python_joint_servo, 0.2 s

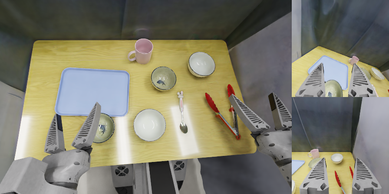R joints -143 5 8 -167 4 -24 7, 362 -262 239, 94 -1 -34, -1 -100 1, 119. L joints 142 -18 -9 -167 -17 32 -11, 349 258 216, 92 0 -39, 14 -94 31, 119. Camera 262 101 619, 29 -10 -95, -7 -99 8
right.servo_j([-2.488, 0.083, 0.147, -2.907, 0.075, -0.415, 0.114])
right.gripper.move(0.119)
left.servo_j([2.479, -0.307, -0.164, -2.922, -0.303, 0.556, -0.185])
left.gripper.move(0.119)

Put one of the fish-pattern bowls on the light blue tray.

left.servo_j([2.481, -0.303, -0.177, -2.921, -0.304, 0.560, -0.194])
